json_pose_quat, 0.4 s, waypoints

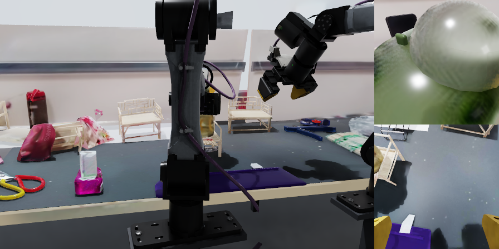R 276 -120 197, 63 7 -78, 12 -99 0, 92. L 394 79 164, 88 -43 -22, -44 -90 0, 78. Camera -497 368 339, 93 -26 -25, -27 -96 0
{"right": {"position": [0.276, -0.120, 0.197], "rotation": [0.017, -0.941, -0.055, -0.334], "gripper": 0.092}, "left": {"position": [0.394, 0.079, 0.164], "rotation": [0.142, 0.760, -0.175, 0.609], "gripper": 0.078}}

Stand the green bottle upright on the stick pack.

{"right": {"position": [0.276, -0.119, 0.197], "rotation": [0.021, -0.941, -0.057, -0.333], "gripper": 0.093}, "left": {"position": [0.392, 0.079, 0.160], "rotation": [0.142, 0.760, -0.176, 0.609], "gripper": 0.093}}
